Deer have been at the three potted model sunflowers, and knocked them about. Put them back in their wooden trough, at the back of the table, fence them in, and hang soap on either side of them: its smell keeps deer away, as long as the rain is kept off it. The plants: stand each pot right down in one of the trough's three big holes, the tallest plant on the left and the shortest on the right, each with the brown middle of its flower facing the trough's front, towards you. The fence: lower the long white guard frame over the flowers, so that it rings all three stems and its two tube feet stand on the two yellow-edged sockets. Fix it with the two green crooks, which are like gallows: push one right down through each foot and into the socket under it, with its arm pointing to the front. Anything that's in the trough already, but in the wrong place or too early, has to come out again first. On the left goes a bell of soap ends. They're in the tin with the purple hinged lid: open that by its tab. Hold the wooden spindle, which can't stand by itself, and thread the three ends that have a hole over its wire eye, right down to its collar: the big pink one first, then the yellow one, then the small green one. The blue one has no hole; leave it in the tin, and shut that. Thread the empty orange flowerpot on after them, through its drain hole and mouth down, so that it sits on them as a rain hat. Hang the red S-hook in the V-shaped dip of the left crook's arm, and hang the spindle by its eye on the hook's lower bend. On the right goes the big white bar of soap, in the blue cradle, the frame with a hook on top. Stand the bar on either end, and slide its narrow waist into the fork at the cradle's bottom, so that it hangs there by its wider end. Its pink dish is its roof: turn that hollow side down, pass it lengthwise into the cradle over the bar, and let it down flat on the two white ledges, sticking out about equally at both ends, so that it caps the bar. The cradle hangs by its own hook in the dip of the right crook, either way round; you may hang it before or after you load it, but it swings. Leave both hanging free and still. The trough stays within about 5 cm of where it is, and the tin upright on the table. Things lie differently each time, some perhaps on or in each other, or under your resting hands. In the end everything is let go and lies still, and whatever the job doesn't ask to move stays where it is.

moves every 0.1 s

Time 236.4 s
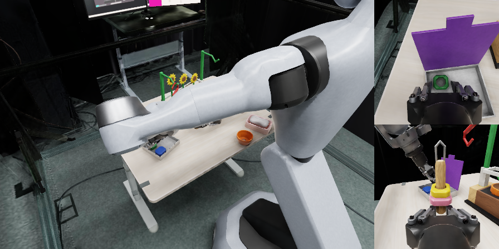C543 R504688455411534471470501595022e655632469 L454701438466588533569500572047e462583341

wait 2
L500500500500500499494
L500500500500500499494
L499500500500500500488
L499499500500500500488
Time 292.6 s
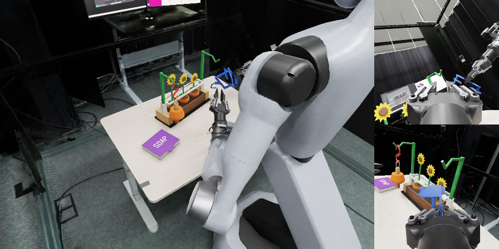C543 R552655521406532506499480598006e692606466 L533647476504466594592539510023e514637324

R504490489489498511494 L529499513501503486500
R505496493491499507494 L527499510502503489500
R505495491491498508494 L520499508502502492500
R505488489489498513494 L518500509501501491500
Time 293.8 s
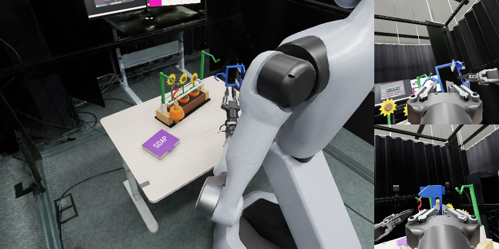C543 R558643504404474495492512599006e688623452 L545646481501463593598521507023e519642330

R504492495498501510494e490519482
R503495493497501508494e489520480
R504495497498501507494
R503495498499500505494 Le492498503
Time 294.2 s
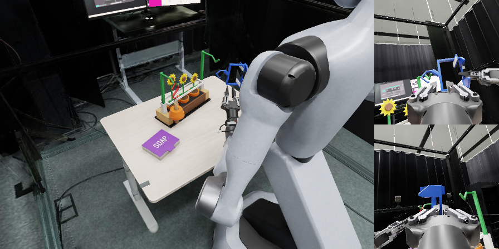C543 R559642501407463496490514599006e684629446 L545646481500463593598520508023e519642330

R502496499499501504494 Le491498503
R503494498499501505494e493511487
R503495496499501506494e490514485
R503496497499501506494
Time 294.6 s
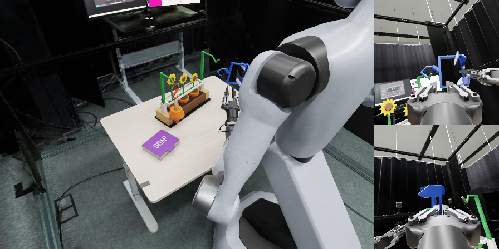C543 R560640499409458497490514598006e682633443 L545646481501463593598521507023e517641331

R502497500499501503494
R501498502
R501498501
R501497501
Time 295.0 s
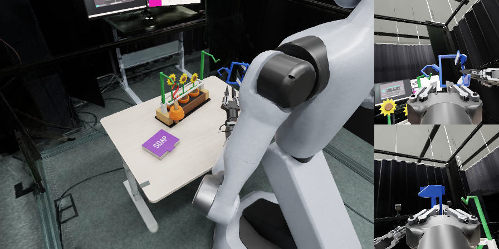C543 R560640499411455498491515598006e681633442 L545646481501463593598521507023e517641331

R501498501
R501497501
R501497501
R500498501
R500498501
R500498500
R500498500
R500498501
R500498501
R500498501
R500498501
R500498501
R500498500
R500498500
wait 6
L500497509
L500493518
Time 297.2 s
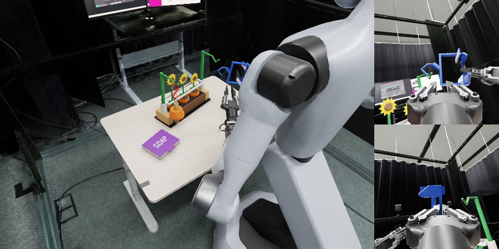C543 R560639499411455498491515598006e681633441 L544646483500464593598521508023e517642332

L501490522
L500491519501500499500
L500494515
L501495513
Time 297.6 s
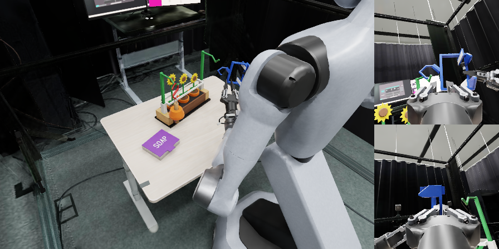C543 R560639499411455498491515598006e681633442 L544643490500463593598520508023e517644338

L501495511
L501495509
L501497505
L501498505
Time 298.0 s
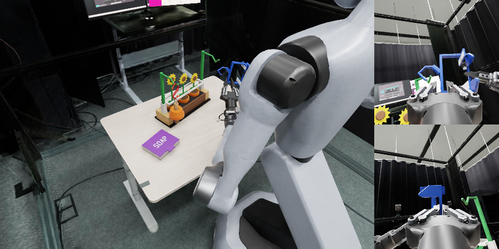C543 R560639499411455498491515598006e681633442 L544642493500463593598520508023e518644340

L501497507
L501496508
L500496506
L500498503e496500505
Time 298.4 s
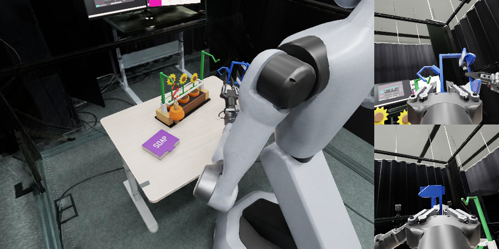C543 R560639499411455498491515598006e681633442 L544641495500463593598520508023e518645342

L501499502e496499503
hold
hold
hold
hold
